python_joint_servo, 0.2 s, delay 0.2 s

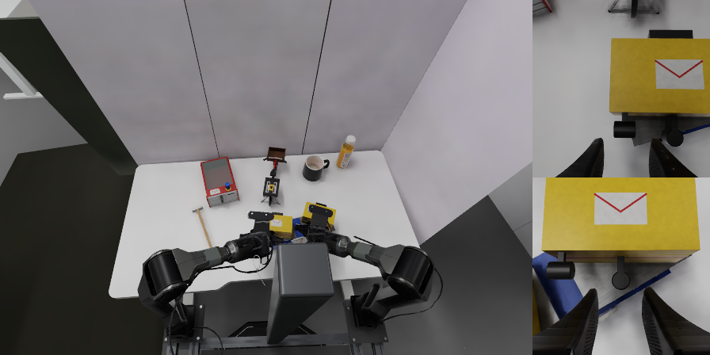R joints 51 89 -44 -42 48 98, 259 -165 124, 49 -17 -86, -34 -94 -1, 31. L joints -65 96 -60 34 47 -76, 237 30 141, 46 -7 -88, -15 -99 0, 31. Camera -127 34 1072, 55 -3 -84, -5 -100 0
right.servo_j([0.889, 1.556, -0.769, -0.726, 0.832, 1.704])
right.gripper.move(0.031)
left.servo_j([-1.131, 1.680, -1.055, 0.588, 0.828, -1.324])
left.gripper.move(0.031)

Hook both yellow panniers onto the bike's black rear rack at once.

right.servo_j([0.882, 1.572, -0.763, -0.742, 0.817, 1.718])
right.gripper.move(0.032)
left.gripper.move(0.032)
